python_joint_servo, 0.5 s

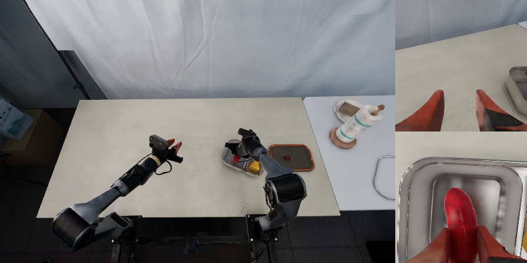R joints 13 98 -55 0 38 33, 335 -226 78, 25 2 -97, -33 -94 -11, 26. L joints -35 76 -35 5 -14 -13, 322 74 220, 76 -53 -36, -53 -84 11, 31. Camera -89 -26 1020, 50 0 -86, -1 -100 -1
right.servo_j([0.222, 1.708, -0.952, -0.005, 0.657, 0.573])
right.gripper.move(0.026)
left.servo_j([-0.616, 1.323, -0.613, 0.096, -0.248, -0.230])
left.gripper.move(0.031)

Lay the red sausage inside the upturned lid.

right.servo_j([-0.187, 1.644, -1.027, 0.047, 0.811, 0.036])
right.gripper.move(0.012)
left.servo_j([-0.616, 1.312, -0.610, 0.128, -0.247, -0.303])
left.gripper.move(0.032)
